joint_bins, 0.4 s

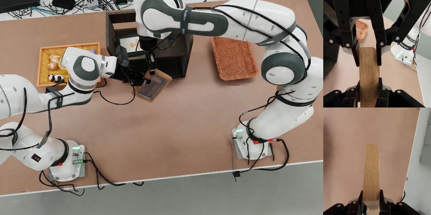R joints 20 21 39 -83 11 87 139, 279 -2 350, -46 3 -89, -88 -15 45, 29. L joints -40 -15 -15 -144 -89 142 84, 255 22 311, -11 -83 -54, -90 -15 42, 29. Camera -145 -13 1113, 30 -2 -95, -11 -99 -1

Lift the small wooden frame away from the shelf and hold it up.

128 128 128 129 128 127 128 18 129 129 126 129 127 129 130 0
